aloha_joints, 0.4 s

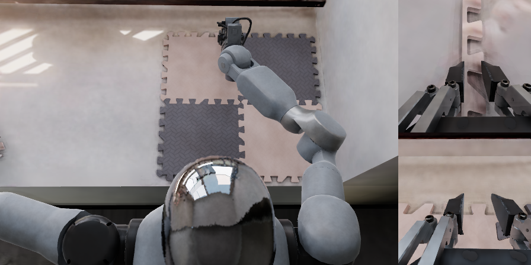R joints -9 77 -36 53 73 -18 36, 788 -84 65, 80 -1 -60, -1 -100 0, 36. L joints 156 18 -64 -56 -128 0 3, 456 784 11, 56 32 -76, 51 -86 1, 23. Camera -20 21 1234, 32 0 -95, 1 -100 0
[2.728, 0.314, -1.123, -0.972, -2.235, 0.001, 0.057, 0.23, -0.153, 1.342, -0.632, 0.924, 1.275, -0.318, 0.635, 0.37]

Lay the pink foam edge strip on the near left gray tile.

[2.704, 0.304, -1.117, -0.987, -2.217, 0.009, 0.043, 0.00, -0.153, 1.342, -0.632, 0.924, 1.275, -0.318, 0.635, 0.38]
